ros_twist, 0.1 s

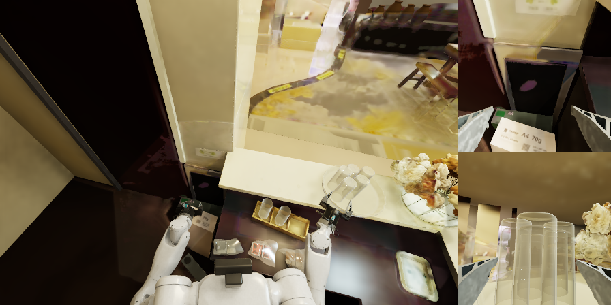R 391 -569 346, 72 -62 31, -65 -76 0, 82. L 464 198 166, 82 -11 -55, -13 -99 1, 83. Camera -47 29 1228, 64 -4 -76, -4 -100 2

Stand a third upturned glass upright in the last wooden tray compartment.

right_twist: {linear: {x: 0.101, y: -0.083, z: 0.001}, angular: {x: 0.00, y: 0.00, z: 0.00}}
right_gripper: {position: 0.083}
left_twist: {linear: {x: 0.000, y: 0.000, z: 0.000}, angular: {x: 0.00, y: 0.00, z: 0.00}}
left_gripper: {position: 0.083}
